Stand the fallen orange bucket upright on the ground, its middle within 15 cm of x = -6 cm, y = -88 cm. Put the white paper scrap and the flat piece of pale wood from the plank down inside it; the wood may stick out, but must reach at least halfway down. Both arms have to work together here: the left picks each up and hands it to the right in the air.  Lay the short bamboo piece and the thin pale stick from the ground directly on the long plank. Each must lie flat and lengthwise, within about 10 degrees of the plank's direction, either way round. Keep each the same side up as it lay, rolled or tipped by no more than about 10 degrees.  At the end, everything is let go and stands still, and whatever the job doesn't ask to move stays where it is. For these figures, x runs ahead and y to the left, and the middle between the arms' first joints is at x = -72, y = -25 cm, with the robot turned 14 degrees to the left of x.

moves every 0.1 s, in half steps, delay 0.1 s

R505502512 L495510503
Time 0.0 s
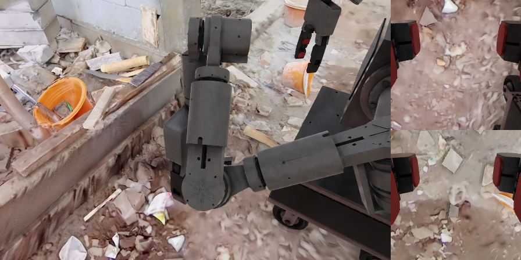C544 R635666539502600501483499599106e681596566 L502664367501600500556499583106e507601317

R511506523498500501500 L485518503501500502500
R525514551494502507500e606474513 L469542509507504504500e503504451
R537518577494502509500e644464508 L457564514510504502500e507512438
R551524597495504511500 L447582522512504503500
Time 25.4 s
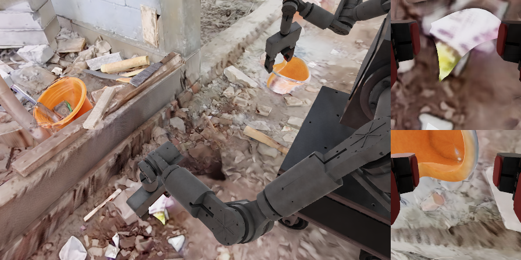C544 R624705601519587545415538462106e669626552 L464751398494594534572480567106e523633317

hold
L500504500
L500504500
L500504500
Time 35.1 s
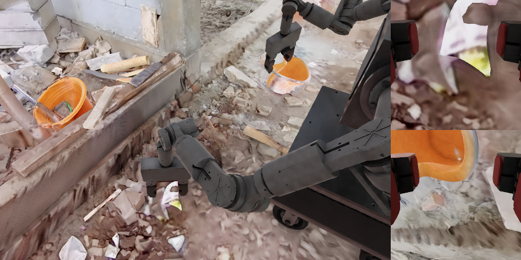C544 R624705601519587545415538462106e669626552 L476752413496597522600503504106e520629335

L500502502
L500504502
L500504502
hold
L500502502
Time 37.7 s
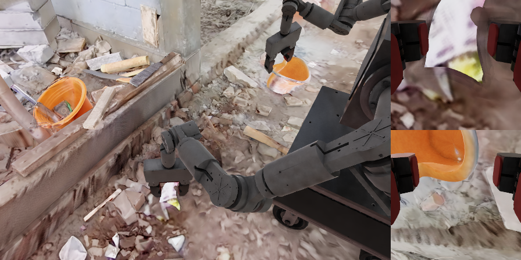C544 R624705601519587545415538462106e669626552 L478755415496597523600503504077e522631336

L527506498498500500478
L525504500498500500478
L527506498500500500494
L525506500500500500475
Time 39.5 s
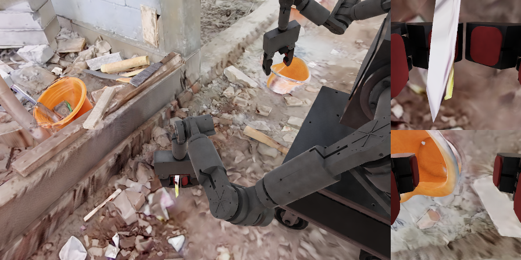C544 R618703585518595525407525472106e661623550 L490741420497597526600502501001e522632329

R447478388463536516500e466470498 L582440577513518497500
R446476390464536514500e473470502 L582442577515518497500
R444472392464534514500 L583442575515518497500e515516516
R444472392464534514500 L581442575515518497500e517516525
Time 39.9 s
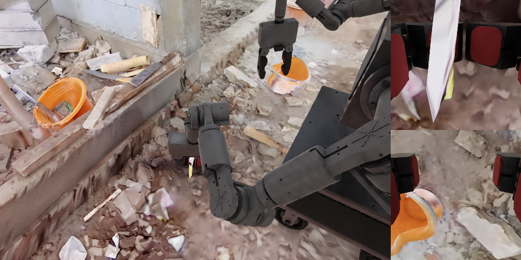C544 R606698561509599494401509494106e653618549 L508728437504593536599501487001e522633331

R443468396464536512500 L582442577515518497500
R443468396465534510500 L580442577515518497500
R441466395463534510500e499504498 L583442575515518497500
R441464395463534510500e508512500 L583440575515518497500
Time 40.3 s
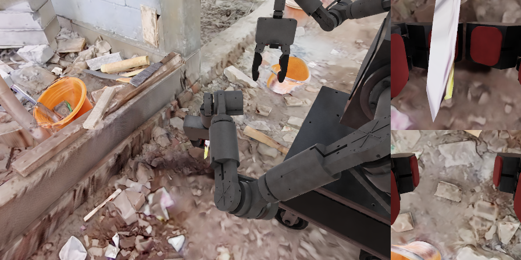C544 R593690538496594466402503519106e650619546 L525716453511588546597501474001e525635337

R440460399463534510500 L582440577515518499500
R440458401461534509500 L582438577516518500500e526510545
R437456403461532509500 L583438575517518498500e530512546
R437456403461532509500 L581440573515518497500
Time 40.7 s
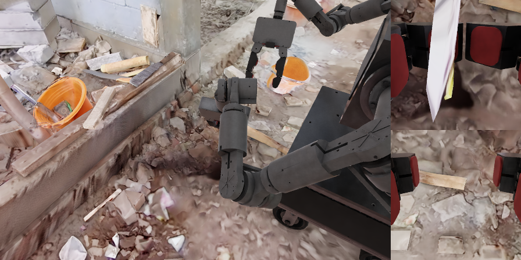C544 R580681518478581445410505543106e651626543 L544702470519582554592504461001e529635345

R444460415466528506500e518548476 L572446567515516499500
R454464427468524505500e522542478 L564450559513514499500
R468474453479516503500 L544466539508508500500
R482486471487510501500 L527480523506504499500e520508519
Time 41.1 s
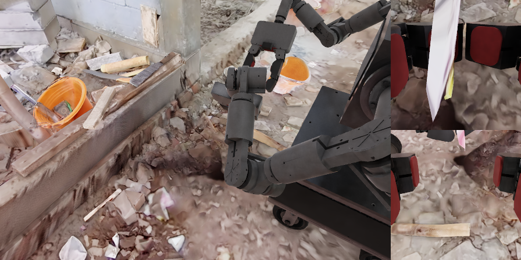C544 R570674503464566434419514557106e653634538 L557692482525577559588508453001e532635352

R491494486496504501500 L512492511e518510512
R497500495
hold
hold
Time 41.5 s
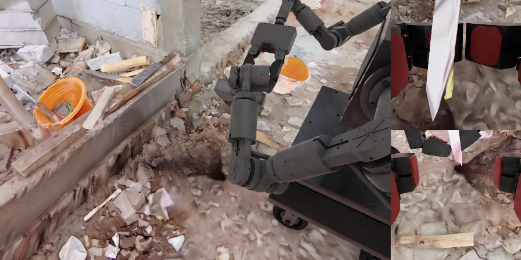C544 R569673501463564433420514558106e653636535 L558691483525576560588508453001e534636354

hold
R496504493501498504500
R492510484502494507500
R482522465505488512500
R473532450508484516500
R473538450506488510500
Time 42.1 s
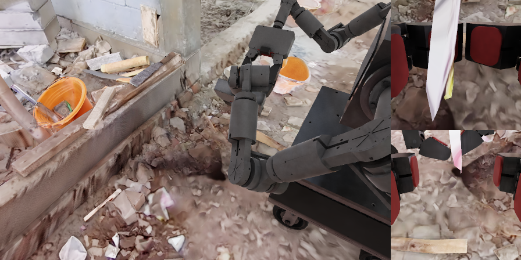C544 R565677494462564433415504552106e653638532 L558691483525576560588508453001e534636354

R476538455503496505500
R483528469
R489520479e503506495
R494510490e501500502
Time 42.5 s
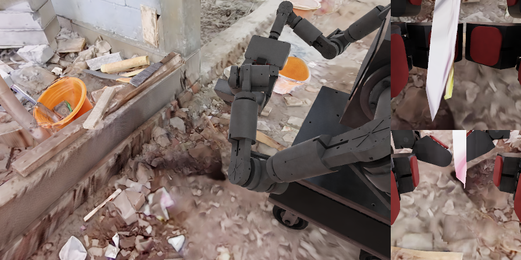C544 R561684487463564433413502550106e653642527 L558692482525576559587509452001e534636354

hold
hold
hold
R500500500500500498460
R500500500500500498460
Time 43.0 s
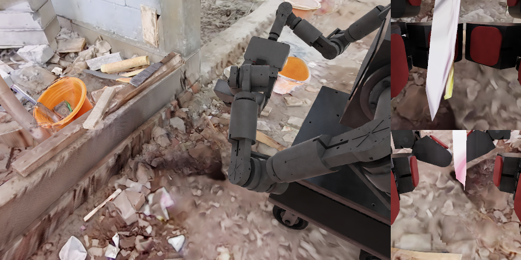C544 R561684486463564433413502550062e653642527 L558692482525576560588508453001e534636354

R500500500500500500460
R500500500498500500460
R500498500498500500496
hold
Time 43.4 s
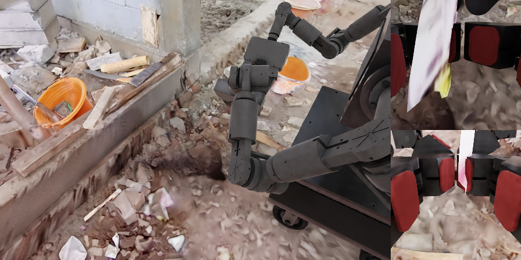C544 R561684486464564432413503549003e653641528 L558691483525576560588508453001e534636354

hold
L497502497
L495504495
L497506495
L497504497
L497504497
L497506497
L497504497
L497504495
L497504495
L497504497
L497504495498500501526
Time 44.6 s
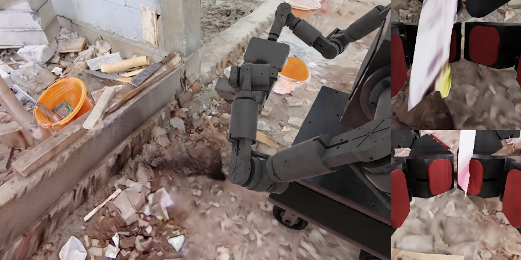C544 R561684485464564432413503549002e653642527 L559689484526575561588508453001e534636354

L495504495498500501526
L495504495498500500540
L498498500500500500523
L499498498500500500540
